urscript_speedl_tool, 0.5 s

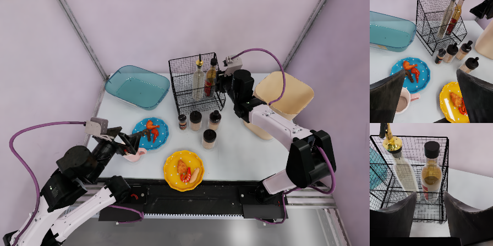R 143 582 581, -25 16 95, 97 -1 26, 45. L -213 539 293, 37 10 92, 92 -19 -34, 86. Camera 849, -2 86 51, 100 3 0

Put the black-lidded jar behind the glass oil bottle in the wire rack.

speedl(in_tool([-0.092, -0.025, -0.109, 0.17, -0.17, -0.03]), a=5) # right
rq_move(117) # right
speedl(in_tool([0.000, 0.000, 0.000, 0.00, 0.00, 0.00]), a=5) # left
rq_move(0) # left
